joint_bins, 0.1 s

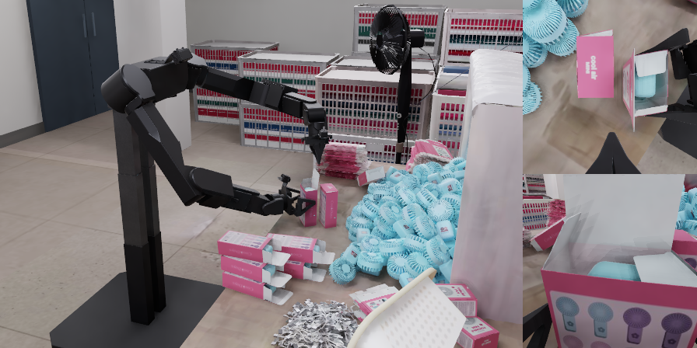R joints -37 2 81 -53 -48 -15 -26, 508 132 94, 75 67 0, 67 -75 1, 88. L joints 63 -40 -69 75 68 -28 -65, 533 193 221, 20 -31 -93, -86 -51 -2, 0. Camera 978 -1671 866, -32 88 -34, 94 34 0

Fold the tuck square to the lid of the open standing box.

128 128 128 127 128 128 128 230 128 128 128 128 128 128 128 0
